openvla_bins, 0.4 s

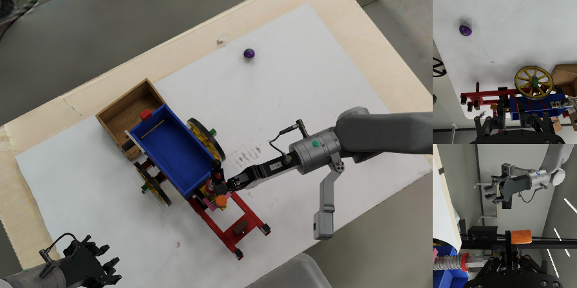R 10 77 813, -93 37 -10, 1 -24 -97, 7. L -188 193 826, 38 -4 92, -65 -72 24, 21. Camera 1038, 0 -31 -95

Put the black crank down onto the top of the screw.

126 132 128 128 119 126 0 128 128 128 128 128 128 72
